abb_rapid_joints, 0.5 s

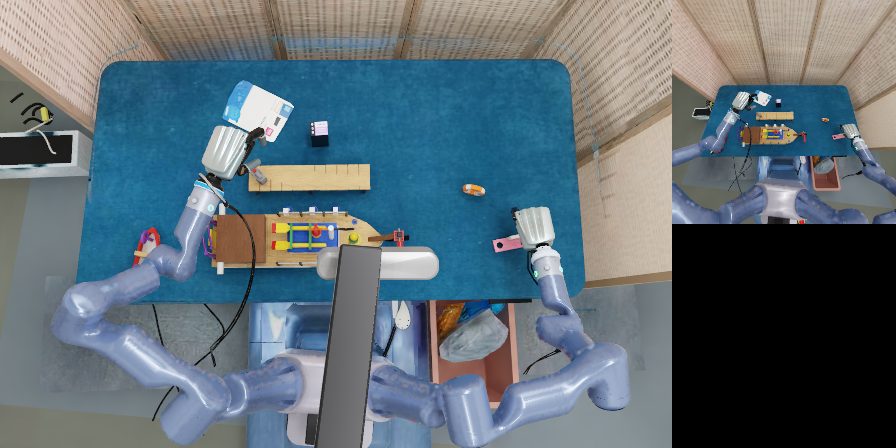R joints 14 -59 11 -83 -81 46 -22, 403 -456 100, -2 9 -100, 95 32 1, 35, tips -34 81 131, -32 138 133, -28 83 92, -42 84 79, -72 98 93. L joints -49 -59 -20 -104 58 55 8, 501 197 331, 19 -65 -74, 87 -23 43, 30, tips 17 81 124, 14 133 126, 15 85 84, 29 85 71, 58 99 87. Camera 167 9 1422, 17 1 -99, 6 -100 0
T_ROB_R: MoveAbsJ [13.9,-58.9,11.4,-83.3,-81.2,45.6,-22.5], vmax, fine, tool0;
T_ROB_R: g_MoveTo 35.4;
T_ROB_R: Set_thumb [-33.9,81.4,131.1];
T_ROB_R: Set_index [-32.4,138.1,132.5];
T_ROB_R: Set_middle [-27.8,83.4,92.0];
T_ROB_R: Set_ring [-41.9,84.0,78.5];
T_ROB_R: Set_little [-71.7,97.6,92.7];
T_ROB_L: MoveAbsJ [-48.6,-59.0,-19.8,-104.2,57.5,55.4,7.6], vmax, fine, tool0;
T_ROB_L: g_MoveTo 29.6;
T_ROB_L: Set_thumb [17.2,80.5,123.9];
T_ROB_L: Set_index [14.5,132.8,126.4];
T_ROB_L: Set_middle [15.0,85.1,84.4];
T_ROB_L: Set_ring [29.1,85.0,70.9];
T_ROB_L: Set_little [57.8,98.8,87.2];

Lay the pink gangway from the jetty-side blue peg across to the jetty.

T_ROB_R: MoveAbsJ [12.9,-62.6,11.4,-79.1,-79.4,46.6,-26.3], vmax, fine, tool0;
T_ROB_R: g_MoveTo 41.4;
T_ROB_R: Set_thumb [-33.7,82.0,130.8];
T_ROB_R: Set_index [-32.4,137.8,132.5];
T_ROB_R: Set_little [-71.6,97.5,92.5];
T_ROB_L: g_MoveTo 33.9;
T_ROB_L: Set_thumb [17.0,81.0,123.7];
T_ROB_L: Set_index [14.4,132.2,126.2];
